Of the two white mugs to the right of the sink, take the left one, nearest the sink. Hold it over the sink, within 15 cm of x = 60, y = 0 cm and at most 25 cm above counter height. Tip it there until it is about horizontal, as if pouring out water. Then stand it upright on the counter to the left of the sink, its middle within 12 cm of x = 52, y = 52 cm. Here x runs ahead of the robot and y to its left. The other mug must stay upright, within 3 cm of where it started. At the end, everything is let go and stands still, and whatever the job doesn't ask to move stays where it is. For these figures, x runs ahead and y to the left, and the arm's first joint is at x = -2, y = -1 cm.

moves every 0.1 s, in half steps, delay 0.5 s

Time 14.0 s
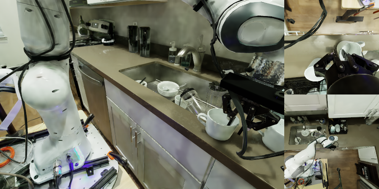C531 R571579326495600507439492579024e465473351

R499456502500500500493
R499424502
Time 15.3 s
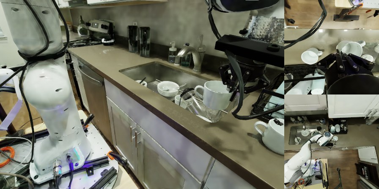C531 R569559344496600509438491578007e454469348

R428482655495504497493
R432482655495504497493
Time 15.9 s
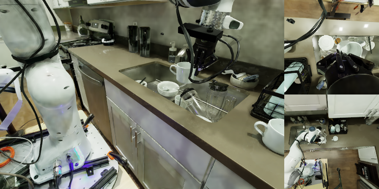C531 R554556386493599509437489577007e445466349

R464486624497506498493
R484484584498506499493
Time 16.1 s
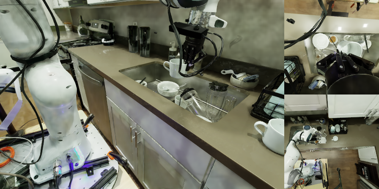C531 R547556402493599508437489577007e443466351

R498484555498506499493
R509482526500506500493
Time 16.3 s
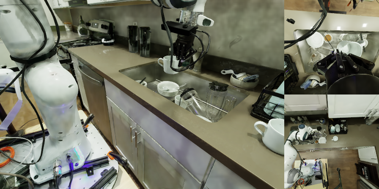C531 R542556415494599508437490577007e443466353

R512480511500506500493
R511480508500506500493
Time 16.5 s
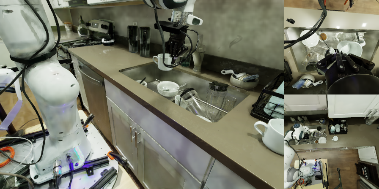C531 R538556423494600507437490577007e442466354

R510480507500506500493
R508480506500506500493
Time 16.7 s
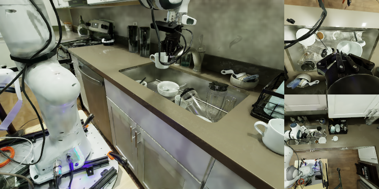C531 R535556430494600507436491577007e443466356

R508482506500506500493
R505484503
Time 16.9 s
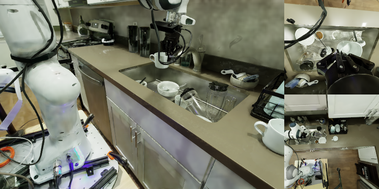C531 R535556431494600507437491577007e444467357

R502488501
R498494499
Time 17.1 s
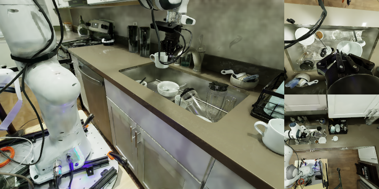C531 R536556431494600507437491577007e444467357

R497498498
R497500498
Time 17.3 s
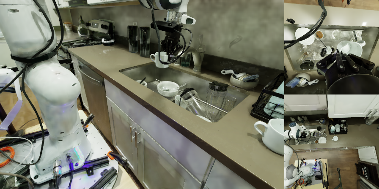C531 R536555432495600507437491578007e444467358

R496502499
hold
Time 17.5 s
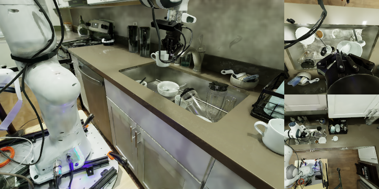C531 R537554432496600507438491578007e444467358

hold
hold
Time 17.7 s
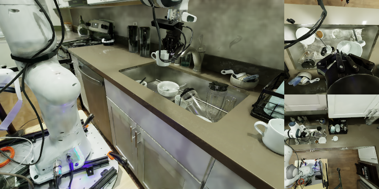C531 R537554432495600507439491578007e444467358

hold
hold
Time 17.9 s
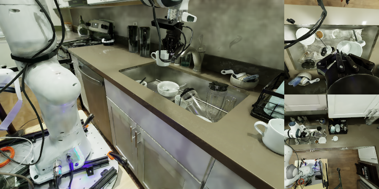C531 R537554432495600507439491579007e444467358

R498498499497500498493
R498496499492500494493
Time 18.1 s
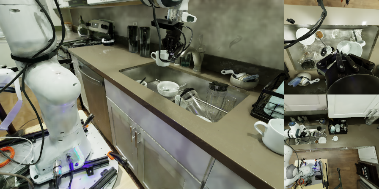C531 R537554432495600507439491579007e444467358

R497490500475500480493
R500482500460500467493
R497474505443498455493
R493468510435498447493
R496468512430498443493
R501470516429498440493
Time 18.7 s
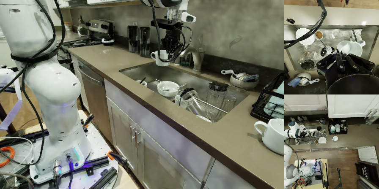C531 R536554433495600505439493579007e444467358

R506476519429498440493
R509478521429498440493
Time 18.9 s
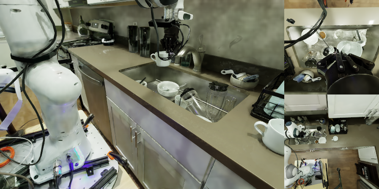C531 R536553432503600495439506579007e444467359

R509480526429498440493
R508482530427498441493
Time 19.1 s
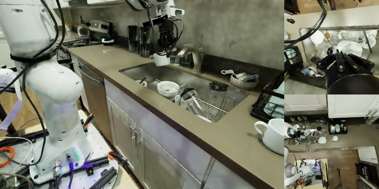C531 R534551433515596478441527576007e442467361

R507484535427496441493
R505486538427496441493
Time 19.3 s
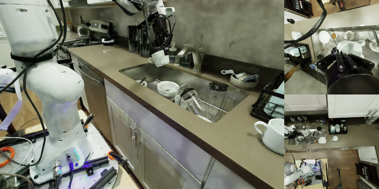C531 R532549434531585458448553567007e442468367

R506490536435496447493
R506490533441496451493
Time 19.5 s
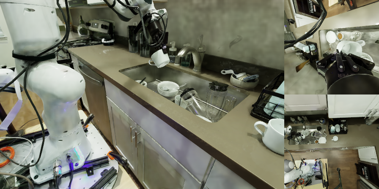C531 R531548434539575447454566559007e443470371

R509490529458496466493
R512486521470496476493
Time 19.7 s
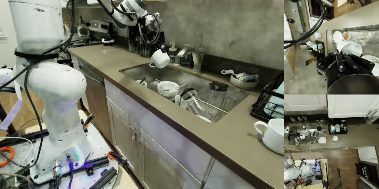C531 R530547435549558434464582546007e444473379

R514482515483496486493
R514476508490496490493
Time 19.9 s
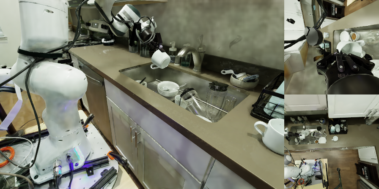C531 R529547437555538426476592530007e445477387

R513476506493496493493
R511478505492496494493
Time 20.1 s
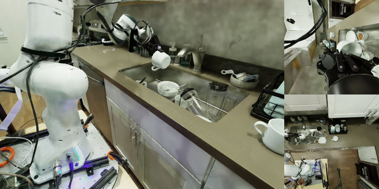C531 R528548439559518422489598514007e446483396

R511482505492494494493
R508488503492496497493
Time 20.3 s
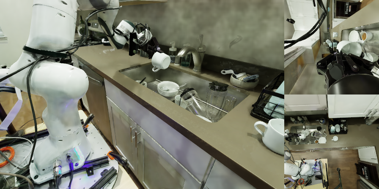C531 R528548440560514421491599511007e446485398

R506494502493496500493
hold
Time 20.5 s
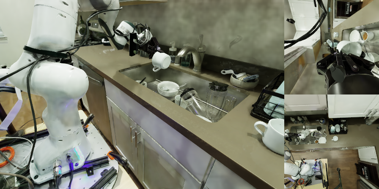C531 R528548441559513421492599510007e446486399

hold
hold
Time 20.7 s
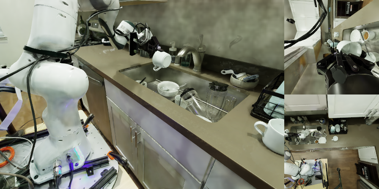C531 R529547441560512421494599510007e446486399

hold
hold
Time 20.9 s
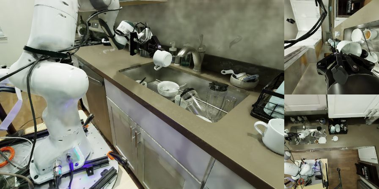C531 R529546441561510421495600509007e446486399

hold
R500500497505500503493
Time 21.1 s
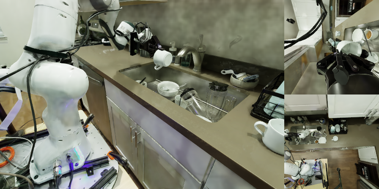C531 R530545441561509421495600507007e446486399

R501500496508500506493
R505500489526500518493
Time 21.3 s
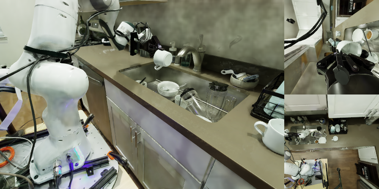C531 R530545441561509421495600507007e446486400

R509500484541500532493
R513504475561500545493
